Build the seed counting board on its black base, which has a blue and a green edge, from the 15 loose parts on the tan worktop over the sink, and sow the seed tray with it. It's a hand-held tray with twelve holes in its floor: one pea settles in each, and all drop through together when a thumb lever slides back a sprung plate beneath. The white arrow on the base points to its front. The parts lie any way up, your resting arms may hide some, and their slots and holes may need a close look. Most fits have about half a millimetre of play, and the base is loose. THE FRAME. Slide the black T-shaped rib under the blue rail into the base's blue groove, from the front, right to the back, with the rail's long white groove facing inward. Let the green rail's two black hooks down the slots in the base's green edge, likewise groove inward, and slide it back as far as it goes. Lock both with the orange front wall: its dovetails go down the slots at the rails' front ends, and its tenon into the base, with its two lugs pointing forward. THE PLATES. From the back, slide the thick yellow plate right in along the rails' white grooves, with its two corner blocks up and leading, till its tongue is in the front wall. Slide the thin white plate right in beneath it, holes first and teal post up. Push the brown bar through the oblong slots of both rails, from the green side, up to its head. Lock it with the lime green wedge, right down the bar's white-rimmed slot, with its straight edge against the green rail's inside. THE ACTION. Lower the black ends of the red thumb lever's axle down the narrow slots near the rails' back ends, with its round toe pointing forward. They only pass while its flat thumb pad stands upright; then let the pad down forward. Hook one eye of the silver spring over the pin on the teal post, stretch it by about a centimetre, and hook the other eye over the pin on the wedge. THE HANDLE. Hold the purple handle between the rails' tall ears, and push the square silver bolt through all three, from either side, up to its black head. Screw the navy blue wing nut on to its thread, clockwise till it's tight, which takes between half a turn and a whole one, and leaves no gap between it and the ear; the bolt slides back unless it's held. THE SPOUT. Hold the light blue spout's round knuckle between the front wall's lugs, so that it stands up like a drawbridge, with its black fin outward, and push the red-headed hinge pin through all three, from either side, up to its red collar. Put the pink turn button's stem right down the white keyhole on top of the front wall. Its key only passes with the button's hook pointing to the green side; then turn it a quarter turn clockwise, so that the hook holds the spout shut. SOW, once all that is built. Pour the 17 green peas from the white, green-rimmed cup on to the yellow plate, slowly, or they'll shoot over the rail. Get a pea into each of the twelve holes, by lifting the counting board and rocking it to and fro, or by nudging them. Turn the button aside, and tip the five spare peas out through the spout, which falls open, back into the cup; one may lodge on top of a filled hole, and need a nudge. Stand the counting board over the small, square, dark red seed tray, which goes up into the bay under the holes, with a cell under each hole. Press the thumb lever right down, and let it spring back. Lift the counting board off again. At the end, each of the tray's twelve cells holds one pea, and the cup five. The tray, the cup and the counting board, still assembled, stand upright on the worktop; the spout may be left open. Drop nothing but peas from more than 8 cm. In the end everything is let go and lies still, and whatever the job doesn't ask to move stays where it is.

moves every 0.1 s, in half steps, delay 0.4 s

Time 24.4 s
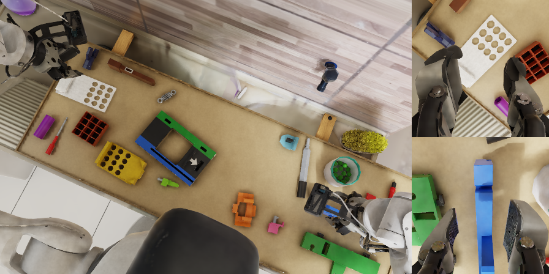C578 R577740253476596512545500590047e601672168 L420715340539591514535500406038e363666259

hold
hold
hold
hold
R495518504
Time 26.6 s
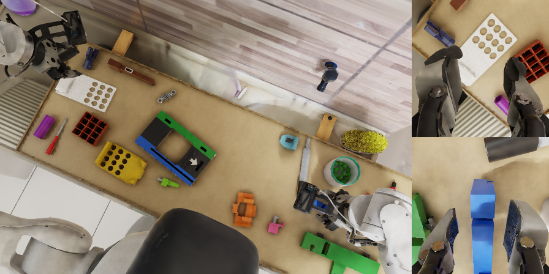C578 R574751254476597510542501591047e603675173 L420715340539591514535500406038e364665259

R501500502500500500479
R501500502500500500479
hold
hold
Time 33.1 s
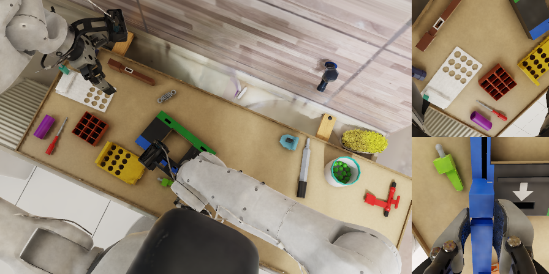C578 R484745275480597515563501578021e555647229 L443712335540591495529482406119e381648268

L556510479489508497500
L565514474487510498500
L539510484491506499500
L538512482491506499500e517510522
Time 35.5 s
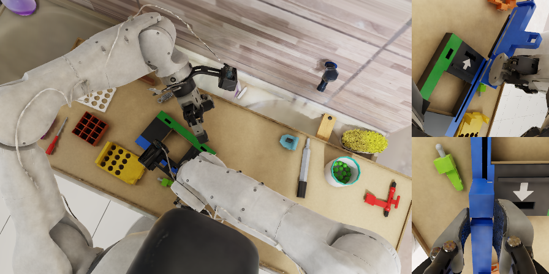C578 R484745275480597515563501578021e554646228 L501723300542565437497432427119e415659293

L511502488493502498500e503518510
L508502491e499518509
L506500492498502499500
L508498491
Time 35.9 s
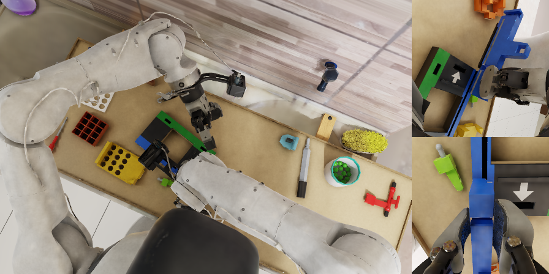C578 R484745275480597515563501578021e554646228 L505724295542560432494427432119e417661295

L508500491496502499500
L508500491
L505502494
hold
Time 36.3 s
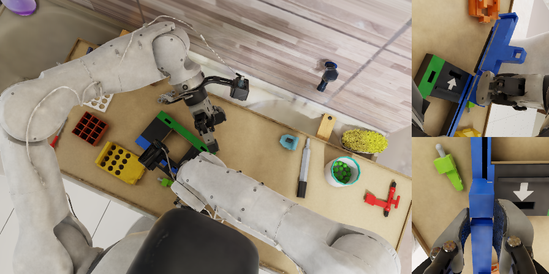C578 R484745275480597515563501578021e554646228 L507724293542558430492425434119e418663296

Le497508503
Le497508503
hold
hold
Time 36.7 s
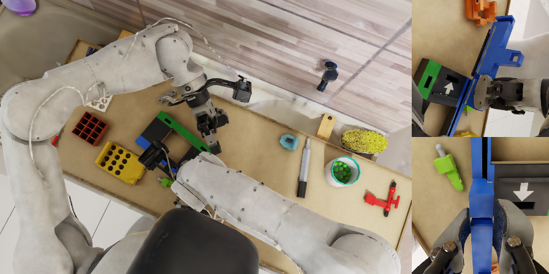C578 R484745275480597515563501578021e554646228 L509724292542556428492424436119e419664296

hold
R503502503
R506504505502498501490
R502506506
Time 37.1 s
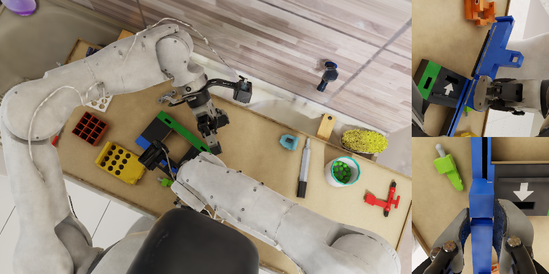C578 R484745275480597515563501578021e554646228 L509724291542556428491424436119e419665297

R497508503
R493510504
R497506505
hold
hold
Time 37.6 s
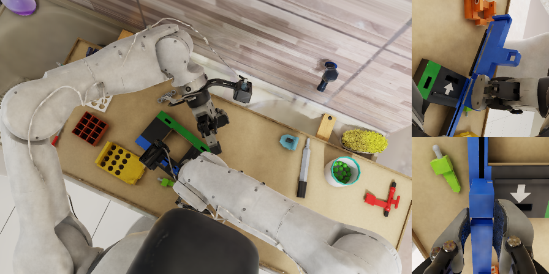C578 R484745275479596516562501578021e555646228 L509724291541556428492424436119e419665297

hold
hold
hold
R500500500500502500490
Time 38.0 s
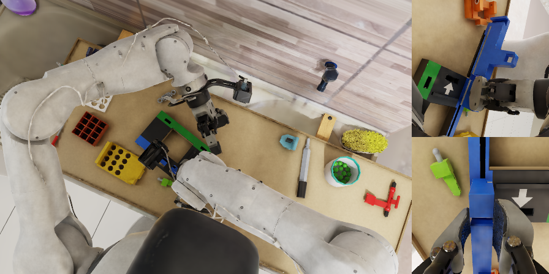C578 R484746276479596516562501578021e554647229 L509724291541556428492424436119e419665297

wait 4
R496500501
R493500504
R491500505
R491500505
R489500505
R492500507
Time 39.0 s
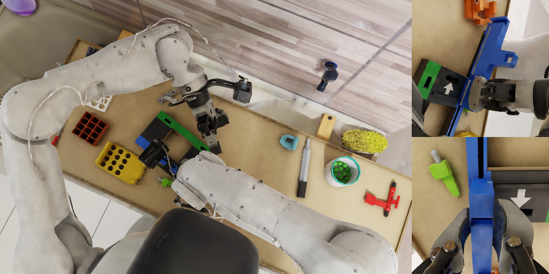C578 R484746276479596516563501578021e554647229 L509724291541556428492424436119e419665297

R495500504
hold
hold
hold
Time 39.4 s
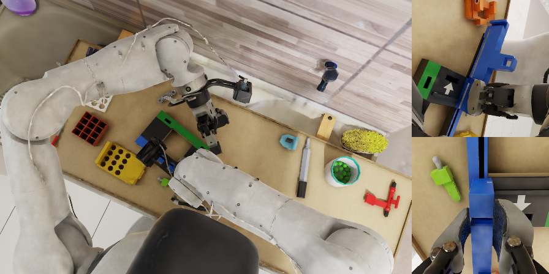C578 R482746277479597516563501578021e552648230 L509724291541556428492424436119e419665297

R492500507
R486500510
R485500511
R486500509
R490500507
R492500507
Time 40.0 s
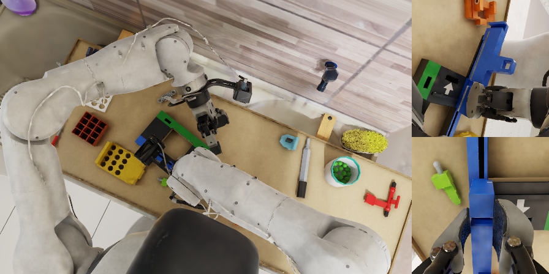C578 R481746278479596516563501578021e551648231 L509724291541556428492424436119e419665297

R490500507
R490500507
R492500502
hold
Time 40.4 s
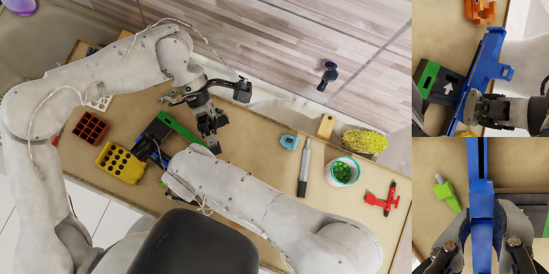C578 R479746280479596516563500578021e549649232 L509724291541556428492424436119e419665297

hold
hold
R491500505498498501508
R483502512
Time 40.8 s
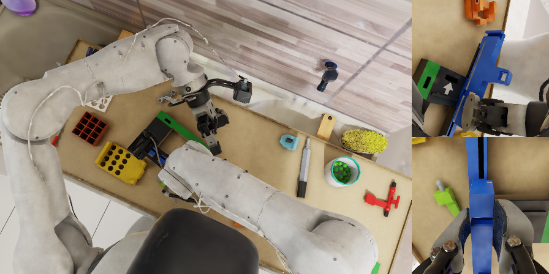C578 R477746281479596516563500578021e548649233 L509724291541556428492424436119e419665297

R479502515
R479502515
R481502514
R483502512
R486502509
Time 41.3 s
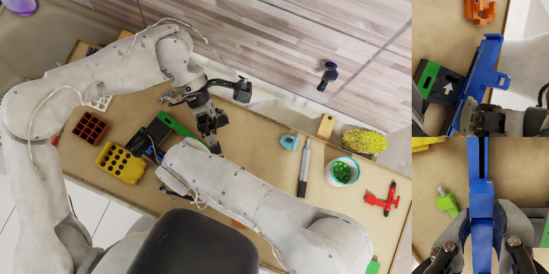C578 R475746283479596516562501578022e546650234 L509724291541556428492424436119e419665297

R493502504
R495502504e503512510
R491502505e501514510
R490502507
